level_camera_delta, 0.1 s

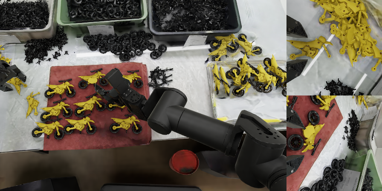R -150 803 360, -61 53 59, 69 0 72, 58. L -496 806 349, -13 98 15, 76 0 65, 48. Camera 829, 0 94 35, 100 0 0

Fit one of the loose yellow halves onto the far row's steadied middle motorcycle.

R497502497500499500499 L501504501500500500499
